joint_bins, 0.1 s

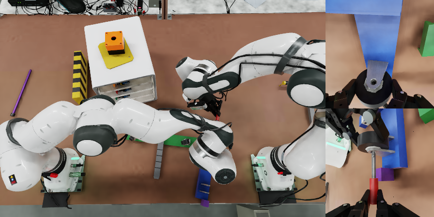R joints 29 28 21 -119 -9 98 -101, 239 -263 70, -47 -57 -68, 18 69 -70, 15. L joints -68 60 -36 -74 79 113 66, 130 -245 65, 60 -15 -79, 25 97 1, 64. Camera -98 20 1039, 36 0 -93, -1 -100 -1

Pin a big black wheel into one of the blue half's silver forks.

128 128 128 127 128 128 128 1 128 128 128 128 128 128 128 68
